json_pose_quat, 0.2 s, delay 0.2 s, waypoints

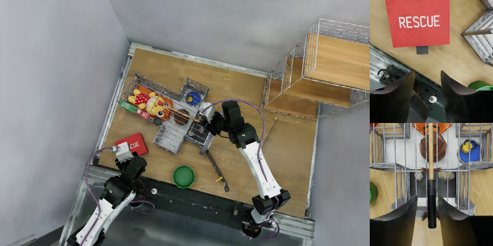R 368 36 204, 14 71 -69, 97 -23 -4, 34. L 123 315 155, 50 29 -81, 56 -83 5, 42. Camera 172 93 1117, 19 4 -98, 23 -97 0
{"right": {"position": [0.368, 0.036, 0.204], "rotation": [0.258, -0.726, -0.565, -0.294], "gripper": 0.034}, "left": {"position": [0.123, 0.315, 0.155], "rotation": [0.066, -0.909, -0.284, -0.298], "gripper": 0.042}}

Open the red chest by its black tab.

{"right": {"position": [0.376, 0.039, 0.206], "rotation": [0.250, -0.722, -0.568, -0.306]}, "left": {"position": [0.115, 0.322, 0.131], "rotation": [0.102, -0.912, -0.288, -0.275], "gripper": 0.043}}
